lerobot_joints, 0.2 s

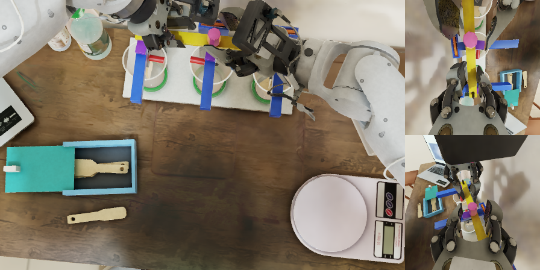R joints -27 -56 20 -75 -34 -35 7, 522 18 222, 27 92 -27, 96 -28 0, 51. L joints 5 -64 -7 -62 20 -56 -51, 519 79 196, 0 -47 -88, -100 0 0, 20. Camera 227 -1 1007, 16 2 -99, 14 -99 0
{"right_j1.pos": -27.4, "right_j2.pos": -56.1, "right_j3.pos": 20.4, "right_j4.pos": -74.7, "right_j5.pos": -34.2, "right_j6.pos": -35.2, "right_j7.pos": 7.1, "right_grip.pos": 42, "left_j1.pos": 4.9, "left_j2.pos": -63.6, "left_j3.pos": -7.5, "left_j4.pos": -61.7, "left_j5.pos": 19.9, "left_j6.pos": -55.7, "left_j7.pos": -50.6, "left_grip.pos": 16}

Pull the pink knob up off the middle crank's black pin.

{"right_j1.pos": -27.3, "right_j2.pos": -57.1, "right_j3.pos": 20.2, "right_j4.pos": -73.9, "right_j5.pos": -34.6, "right_j6.pos": -35.1, "right_j7.pos": 7.0, "right_grip.pos": 42, "left_j1.pos": 4.9, "left_j2.pos": -63.6, "left_j3.pos": -7.5, "left_j4.pos": -61.7, "left_j5.pos": 19.9, "left_j6.pos": -55.7, "left_j7.pos": -50.6, "left_grip.pos": 0}
